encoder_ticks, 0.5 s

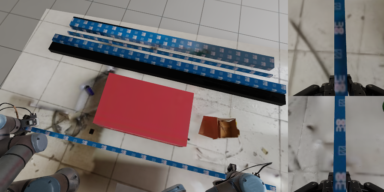R joints 40 -104 152 -149 -98 -144, 268 -491 54, 1 -22 -97, -100 -6 1, 25. L joints 116 -99 148 -144 -77 113, 203 627 54, -1 23 -97, 100 5 0, 25. Camera 277 -36 938, 32 9 -94, 28 -96 0
2503,867,3783,350,931,413,25,3362,922,3729,409,1168,3339,25

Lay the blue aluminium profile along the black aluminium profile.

2505,780,3736,485,931,414,0,3362,845,3686,529,1167,3338,0
